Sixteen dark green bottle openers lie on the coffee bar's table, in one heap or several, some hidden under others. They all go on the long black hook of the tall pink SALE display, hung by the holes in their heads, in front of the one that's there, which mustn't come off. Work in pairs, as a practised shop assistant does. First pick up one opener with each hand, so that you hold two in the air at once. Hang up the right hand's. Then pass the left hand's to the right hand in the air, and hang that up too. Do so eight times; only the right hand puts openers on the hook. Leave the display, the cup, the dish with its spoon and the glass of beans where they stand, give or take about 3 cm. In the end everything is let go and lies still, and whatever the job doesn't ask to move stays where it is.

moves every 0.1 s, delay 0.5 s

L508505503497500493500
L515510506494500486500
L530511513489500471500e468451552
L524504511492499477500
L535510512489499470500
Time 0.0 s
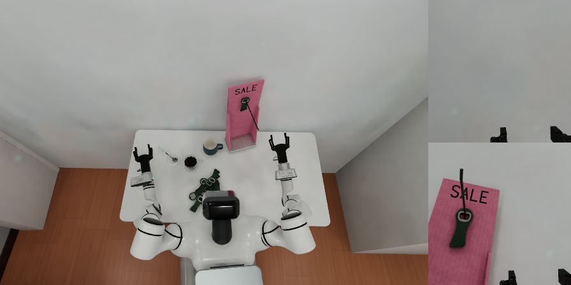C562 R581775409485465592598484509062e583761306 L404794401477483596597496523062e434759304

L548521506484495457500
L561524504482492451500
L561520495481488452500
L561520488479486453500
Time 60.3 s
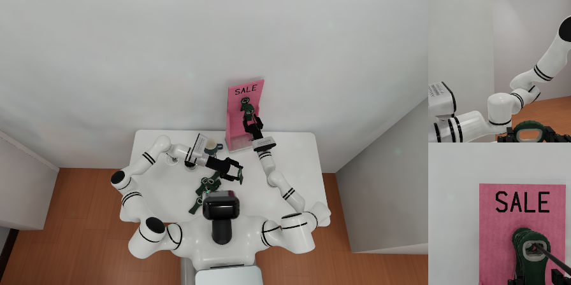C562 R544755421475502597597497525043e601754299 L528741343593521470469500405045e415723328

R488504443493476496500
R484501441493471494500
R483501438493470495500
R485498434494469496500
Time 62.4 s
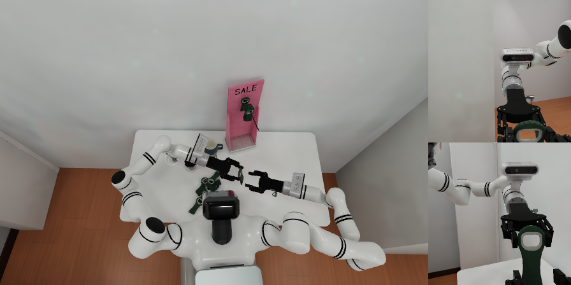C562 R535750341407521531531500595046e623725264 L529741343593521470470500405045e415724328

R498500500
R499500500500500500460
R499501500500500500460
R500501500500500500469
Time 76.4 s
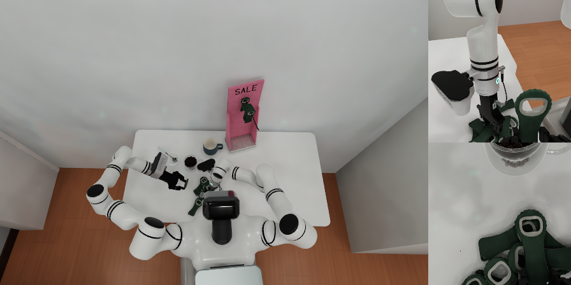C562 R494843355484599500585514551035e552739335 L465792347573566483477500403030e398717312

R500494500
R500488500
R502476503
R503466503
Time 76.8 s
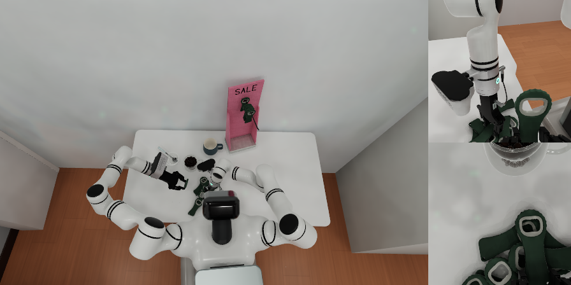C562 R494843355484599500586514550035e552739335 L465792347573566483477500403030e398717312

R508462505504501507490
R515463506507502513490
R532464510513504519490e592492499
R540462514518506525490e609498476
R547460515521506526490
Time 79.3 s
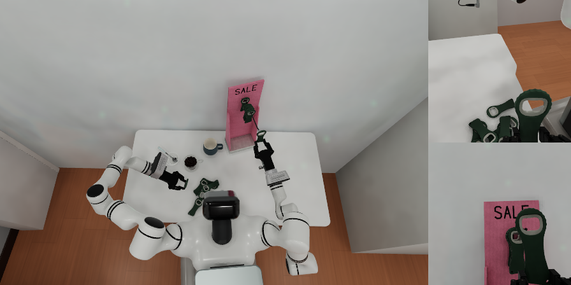C562 R554758391473486595596501528035e581761259 L465792347573566483477500403030e398717312

hold
hold
hold
hold
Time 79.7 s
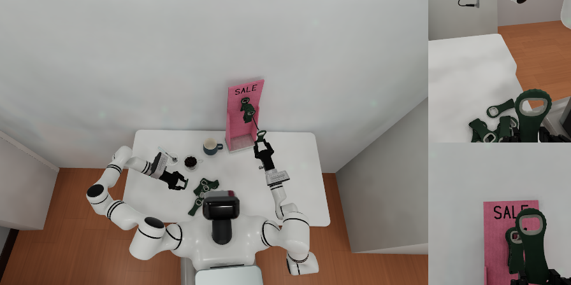C562 R554759391473486595596501528035e581761259 L465792347573566483477500403030e398717312

hold
R497501503498499500490 L508495500499500498490
R494502505496499501490 L516491500499500497490
R491502510496500502490 L535479499499502493490
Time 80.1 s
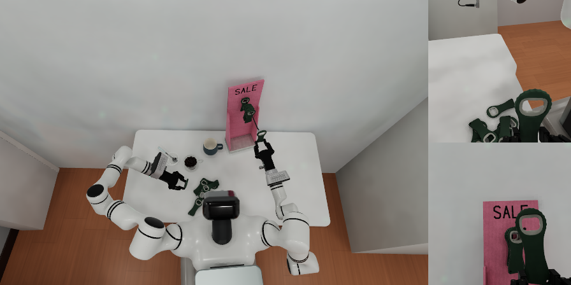C562 R554759391473486595596500527035e582761259 L465792347573566483477500403030e398717312

R489505515496500502490 L549470500498503490490
R488506525497500501490 L559465500498503488490
R488507532 L561464499498503487490
R486503542 L562463498497503487490
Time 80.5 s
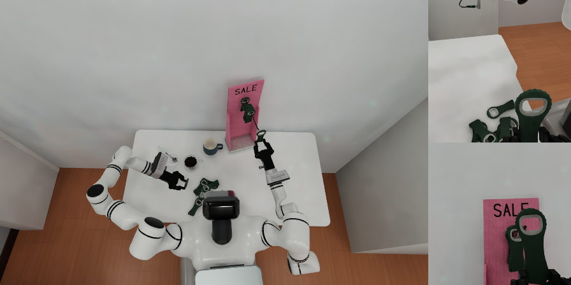C562 R553759392472488595596501528035e582761260 L466792347574565483478500402030e398718313

R482501549 L562463498497503487490
R482498540 L562462497498504487490
R485498529 L562463497497504487490
R493498515501500501514 L561464497497503487490
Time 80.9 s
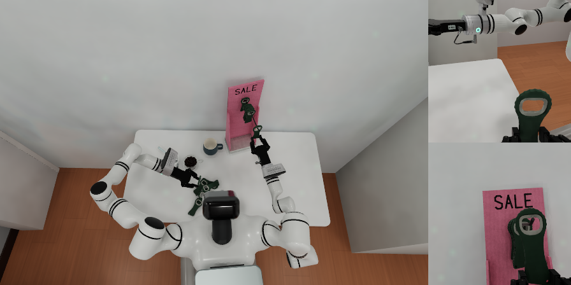C562 R550762399472492596596504528035e582763268 L485780346581554479476499403030e401719316

R497499505500500501514 L558465497498503488490
R500499499500500501512e505499500 L544473497498503491490
R501499498 L531481497499502494490e518511509
R507500484 L515492499499501497490e509508503
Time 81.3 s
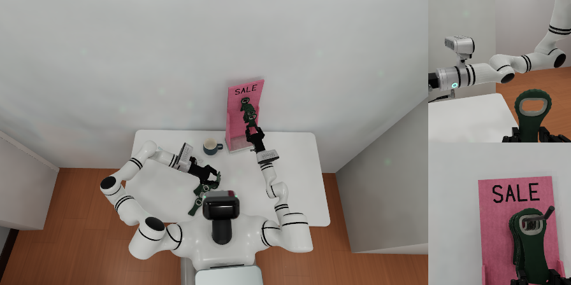C562 R545763416473493596596504528035e579766283 L509765345589538474472498404030e408722322

R511501471 L506498497
R518503453499498499500 L501500498
R520503441498496498500 L501499498
R514501434496488495500 L501499498
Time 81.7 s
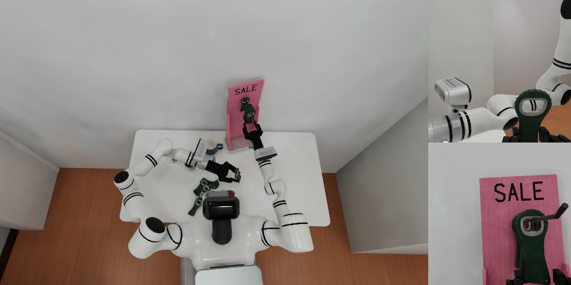C562 R544763418472492596596504528047e579766285 L528753344592524470469499405030e417726328

R505499432494480493500
R498496432494473490500
R494495432493469489500
R491493432494467488500
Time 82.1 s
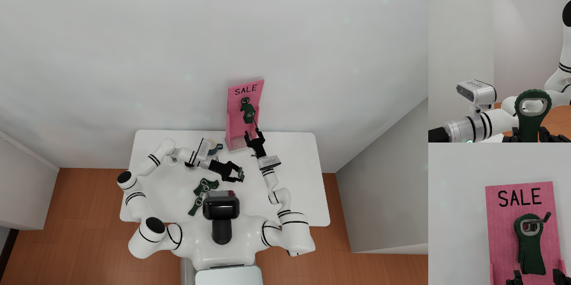C562 R546763404469492595595504531047e586763274 L530752344593523470469499405030e419728329

R490493432495467489500
R490493436495468490500
R491494440495469491500e517442533
R494495458497478493500e509461526
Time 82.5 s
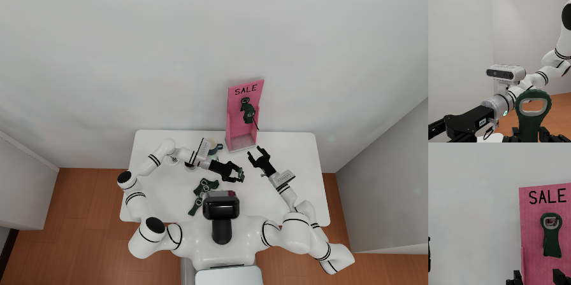C562 R544760373437504578578501563047e613739264 L530752343592522469469499405030e419728329

R497496475498486496500
R499499488499493498500
R500500496
hold
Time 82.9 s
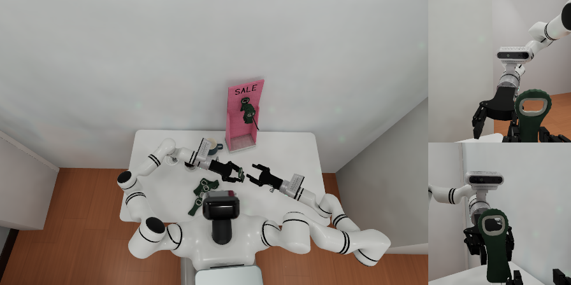C562 R539757347411518541542500591047e627714271 L530752343592522469469499405030e419728329

hold
hold
R495502502
R491502504
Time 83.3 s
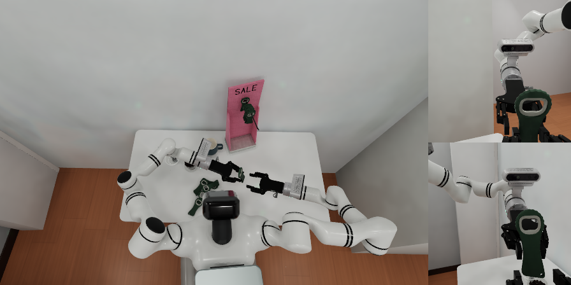C562 R538756341407522530530500595047e629706277 L530752343592522469469499405030e419728329

R484502505
R480502507501499500500
R485501505
R492499502
R497500500
hold
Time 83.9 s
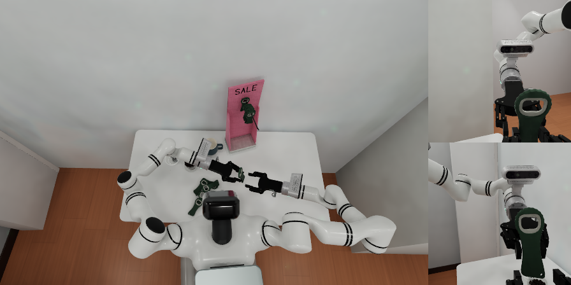C562 R536757342407523530531500595047e629707278 L530752343592522469468499405030e419728329

R499499499500500500460
R499500500500500500460
R500500501500500500464
R500500501500500500465
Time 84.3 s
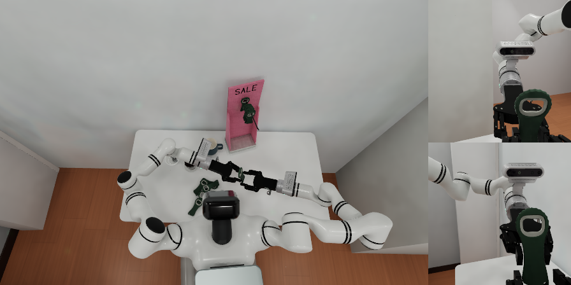C562 R531758344407523529530499595047e629709281 L530752343592522469468499405030e419728329

R500499501500500500465 L499500499500500500521
R500499501500500500465 L499500499500500500521
R503499500 L490498502500500500518
R505499498 L482497509
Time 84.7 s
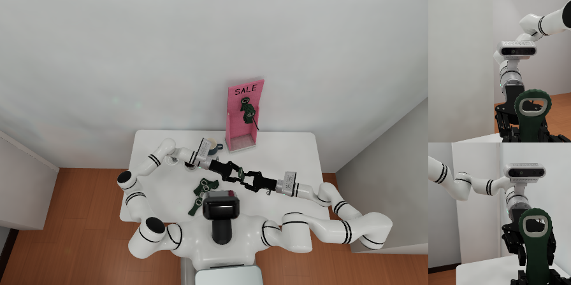C562 R531758344407523529529499596035e629710281 L531752343593522469469499405030e419728329

R512498500500502500490 L481507512509500501500
R517497502500504501490 L484519512516502503500
R515500522502513502490 L493542513529507507490
R511503541503522503490 L501557514541511509490
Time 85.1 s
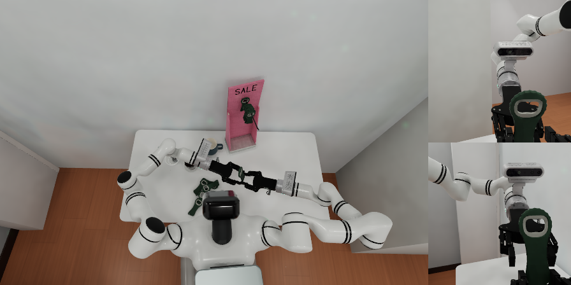C562 R531758344407523529529499596035e629709281 L530752342592522468467499405048e419728329

R510504557503530505490 L503564514545516510494
R512504564504534506490 L501563514545520510500
R517502564505536508490 L496561517543523511500
R520500561506536509490 L493558517542526512500
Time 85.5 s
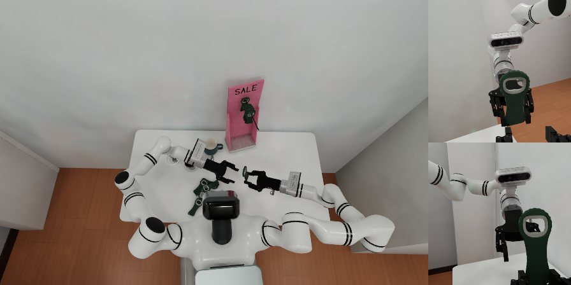C562 R536757346409522534535498594035e629710277 L524757346590530469464515408048e418727329

R522499553506533509490 L489554519539529513500
R522498545506530509490 L487551519537532514500
R516499529504520507490 L483546521534534515500
R508499515502511505490 L481542520532536516500e524501507
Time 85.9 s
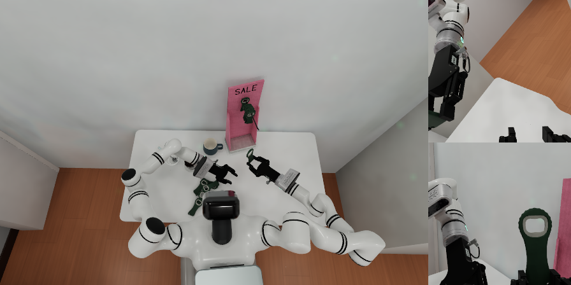C562 R542759369430514570570495571035e622726268 L523783351578558476439560447040e424727332

R504498506501505501490 L478538522528538516500e527501507
R502500501 L476537519525540518500
R501499500 L478532518519535517500
R500498500 L484529516515531514500
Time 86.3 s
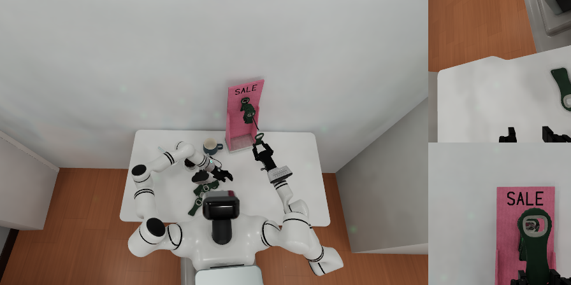C562 R552759389465502594594498535035e599753260 L517806358557581485421559516040e432727335

R500498500 L491521510508518508500
R500497500 L498512504503507503500
R500498500 L501504503
L502501503
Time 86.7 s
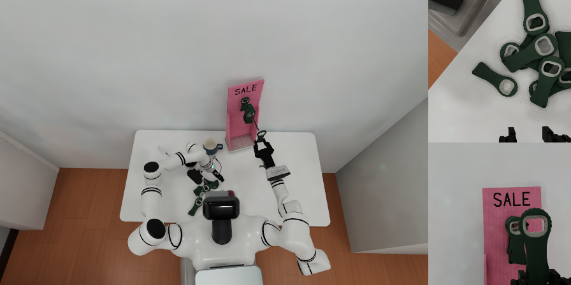C562 R554760392472501596596500528035e591758260 L506824367527596497442519580040e443727338

L502500503
L501500502
L501500502
L501500502
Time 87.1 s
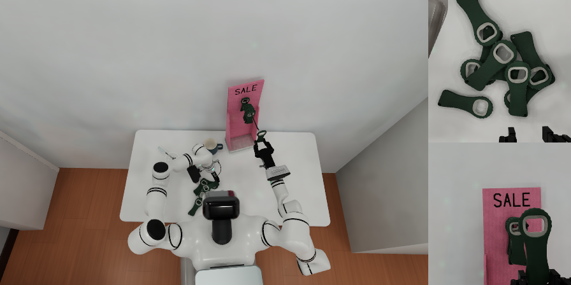C562 R554759392472500596596500528035e591758260 L503830369519598499456509589040e449728338

hold
hold
hold
L496506497
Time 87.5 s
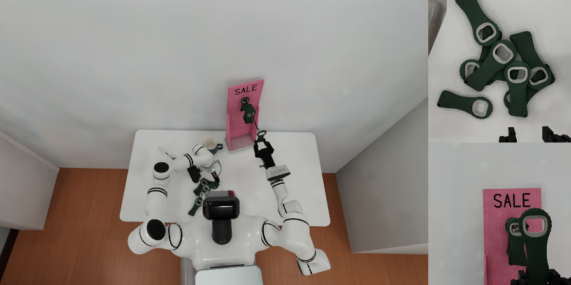C562 R554759392472500596596500528035e591758260 L503830369519598500456509589040e449728338

L492512493
L486522486499500502500
L483529483
R497500502498500500490 L490529486
R495500505497501500490 L497525491
R490501512497501500490 L502517496
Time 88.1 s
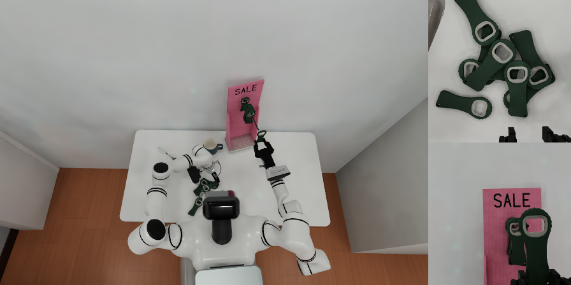C562 R554759392472500596596500528035e591758260 L502831369520598500456509589040e448729337

R488505518496501500490 L502513496
R486506529 L502507498
R485506537 L502503498
R481503543 L502501499500499500460
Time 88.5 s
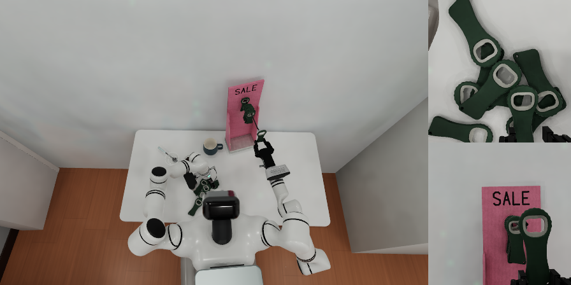C562 R554760392473502596596500527035e591758261 L497841364518598500456508589040e446734335

R480500547 L501501499500499500460
R484498532 L501500499500501500471
R489498516 L501500499500501500472
R496499506500499500514 L501499499499500500472
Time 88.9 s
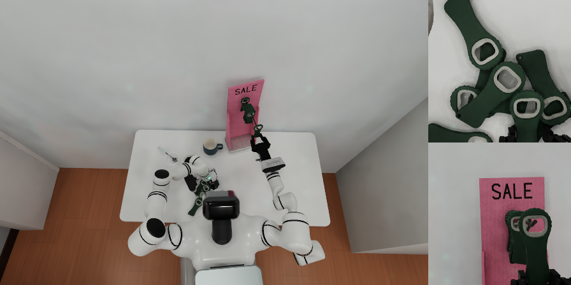C562 R550763404475507597597500525035e588762273 L497846363518598500456508589040e448737333

R498500502500499500514 L501497499
R501500492500500500512 L500479499
R504501485 L499462501
R510504466 L494448505501498500490
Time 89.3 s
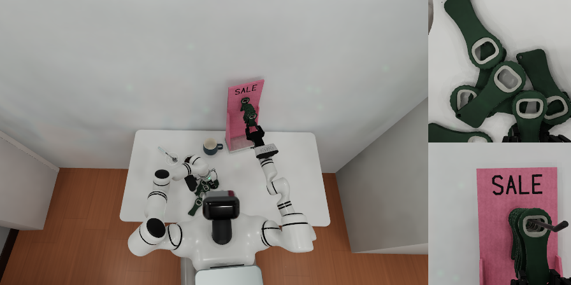C562 R545763416474506596597501526035e585765285 L497846364518598500455508589029e448737333

R515507451499500498500 L492441505501495500490
R506525456492500490500 L487449501497483496490
R494541468486500483500 L481461498493471493490
R478553477480497476500 L473474493487462491490
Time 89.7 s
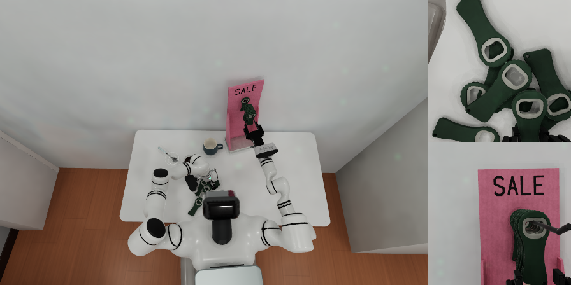C562 R545762416474506596597501526047e585764284 L498841362518598498455510589029e446734335

R470560482477495472500 L472479491485458490490
R464557477476491471500 L471482490482456491490
R462552471475489473500 L473481490480457490490
R462545462475486475500e480496571 L473481489478458490490
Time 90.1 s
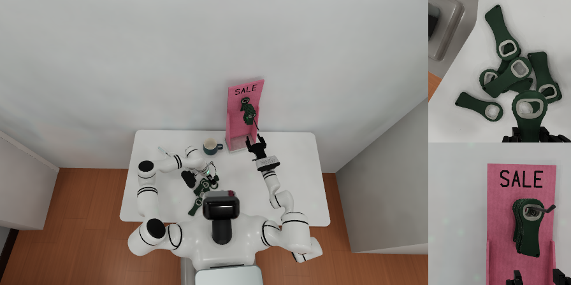C562 R546769400474515596596494527047e588763273 L496820361523597498440516578029e434723337

R462543455474484476500e473489571 L472483487476459491490
R467534450474481477500 L473483488473460492490
R467528445473479479500 L473482489472461492490
R466522439472477483500e458477545 L474481489470462493490
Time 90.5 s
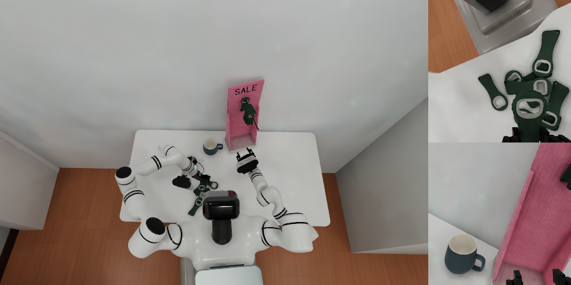C562 R535794391481555581586470541047e586764286 L488811357539592493411539524029e416721330

R467518434471477485500e458473540 L474482488469463493490
R475526444476479488500 L476482489469466494490e489501483
R478538451479482491500 L476482489468469494490
R487535469487490495500e485491507 L483487491476478495490
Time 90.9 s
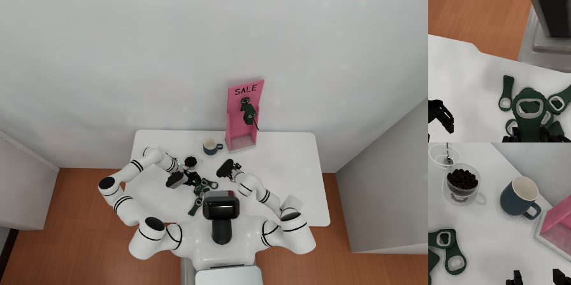C562 R521811372489587549562467572047e575760311 L478803353555583488422546456029e404721320

R492524486495496499500e497492509 L488492495484486497490
R500511500 L494496497493494499490
R502503501 L497499499
hold
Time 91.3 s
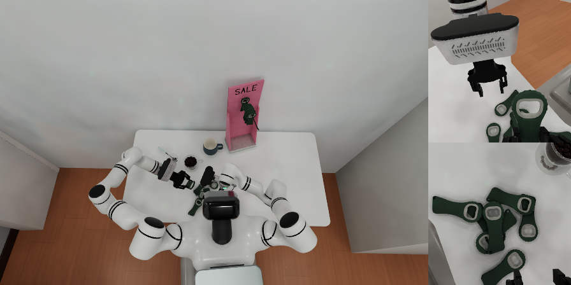C562 R509822349497599510532491594047e561753324 L469795348568571485461518410029e399720313

hold
hold
R492505501500500502493
R482510503500500505493
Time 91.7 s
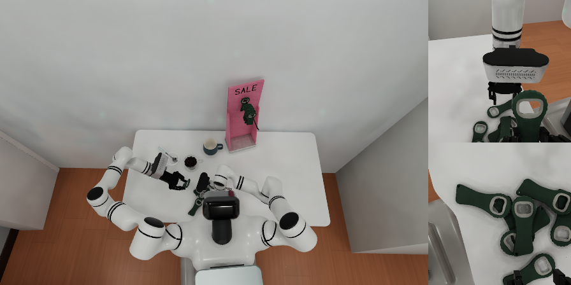C562 R506831343499600502526498597047e558751326 L465793347573566484478501402029e398720311

R471519503499499508495
R464524504499499510500e490494504
R474524502500500506500e492492506
R488520503
R497515501
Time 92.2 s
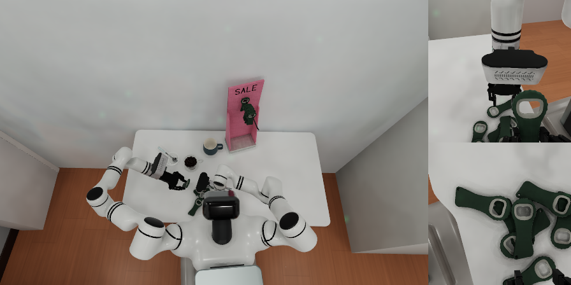C562 R504832344497600502526499597044e557751326 L465793347573566484478501402029e397720311

R497510498
R499505499e500493508
R500503499e502490511
R500500503500500501460
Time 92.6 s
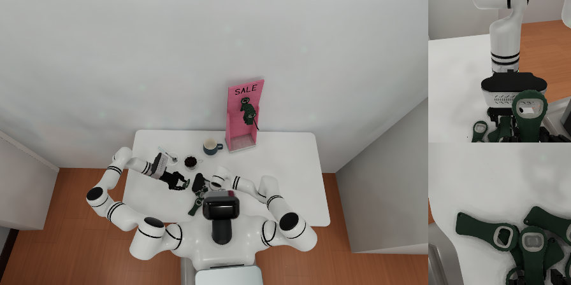C562 R494841346487599502525501597041e554750326 L465793347573566484478501402029e397720311

R500500502500500501460
R501500501500500500470
R500500499500500500470e500496503
R500500500500500500470
